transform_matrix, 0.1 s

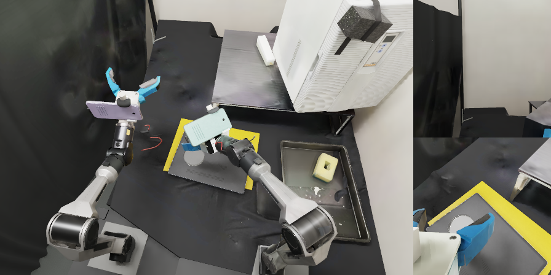R 384 21 155, 60 43 -68, 59 -81 0, 120. L 525 256 351, 96 -3 28, -3 -100 -1, 135. Camera -111 -40 969, 53 3 -85, 8 -100 1
right matrix: 0.547 0.586 0.597 0.384 0.399 -0.810 0.430 0.021 0.736 0.003 -0.677 0.155; gripper: 0.120
left matrix: -0.283 -0.030 0.959 0.525 0.000 -1.000 -0.031 0.256 0.959 -0.008 0.283 0.351; gripper: 0.135

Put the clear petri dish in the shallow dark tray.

right matrix: 0.555 0.636 0.536 0.363 0.461 -0.772 0.438 0.035 0.693 0.004 -0.721 0.140
